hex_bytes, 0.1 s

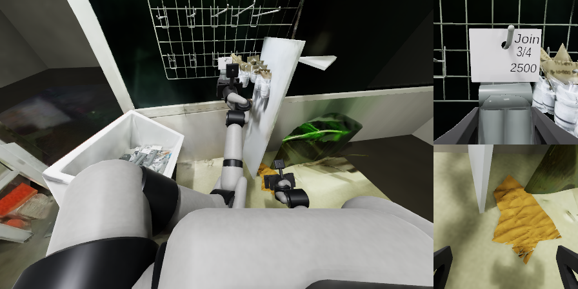R 311 605 356, 14 66 73, 98 -20 -1, 89. L 40 198 610, -14 -29 95, 99 -2 14, 42. Base. Camera 918, 0 71 70, 100 0 0

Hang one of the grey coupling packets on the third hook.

8008008008008008000217C08008367FC879807921800800800
